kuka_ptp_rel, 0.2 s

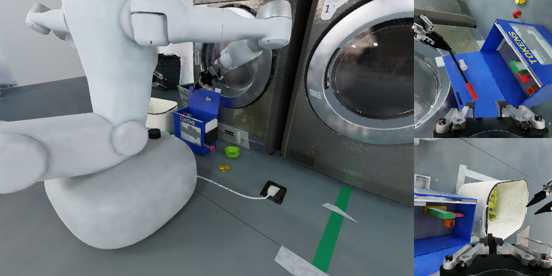R joints 28 45 -79 98 -32 33 -8, 440 47 409, -1 78 -63, -18 61 77, 6. L joints -20 11 87 -126 28 -8 2, 388 223 408, 63 -57 -53, -39 35 -85, 31. Camera -395 -740 728, 67 56 -49, 64 -77 0

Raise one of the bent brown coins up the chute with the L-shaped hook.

R: PTP_REL {A1 -1.40, A2 -3.32, A3 0.91, A4 0.68, A5 -21.65, A6 0.74, A7 14.15}
R: GRIP(0.0)
L: PTP_REL {A1 1.43, A2 -3.28, A3 3.03, A4 3.88, A5 10.73, A6 -1.59, A7 -13.68}
L: GRIP(30.0)
